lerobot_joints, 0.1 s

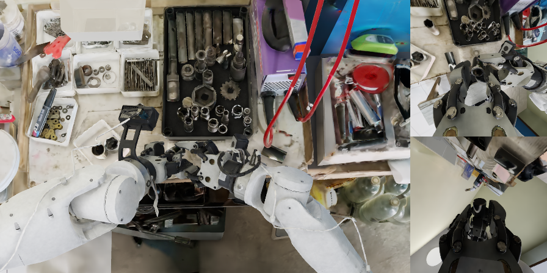R joints -61 -71 55 -105 88 39 -19, 454 75 139, 46 85 -27, -78 23 -58, 37. L joints -19 -38 16 -119 -43 40 -20, 445 88 158, 47 -41 -78, -20 -91 35, 27. Camera 191 27 1166, 28 -1 -96, -4 -100 0
{"right_j1.pos": -60.9, "right_j2.pos": -71.1, "right_j3.pos": 55.2, "right_j4.pos": -105.2, "right_j5.pos": 88.3, "right_j6.pos": 38.9, "right_j7.pos": -18.6, "right_grip.pos": 31, "left_j1.pos": -18.7, "left_j2.pos": -37.6, "left_j3.pos": 16.0, "left_j4.pos": -118.8, "left_j5.pos": -42.8, "left_j6.pos": 40.5, "left_j7.pos": -19.6, "left_grip.pos": 22}

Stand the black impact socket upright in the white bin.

{"right_j1.pos": -60.4, "right_j2.pos": -70.2, "right_j3.pos": 54.6, "right_j4.pos": -105.2, "right_j5.pos": 89.2, "right_j6.pos": 37.9, "right_j7.pos": -18.7, "right_grip.pos": 33, "left_j1.pos": -18.7, "left_j2.pos": -37.6, "left_j3.pos": 16.0, "left_j4.pos": -118.8, "left_j5.pos": -42.8, "left_j6.pos": 40.4, "left_j7.pos": -19.6, "left_grip.pos": 10}
